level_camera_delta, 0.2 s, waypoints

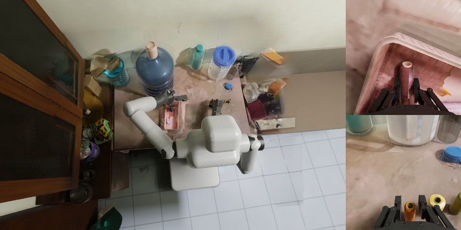R 337 1350 531, 10 40 91, 99 0 -11, 26. L -16 1394 474, 0 100 0, 35 0 -94, 17. Camera 1419, 0 96 29, 100 0 0

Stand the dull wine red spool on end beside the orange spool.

R500489498501500500501 L500496500499500500490
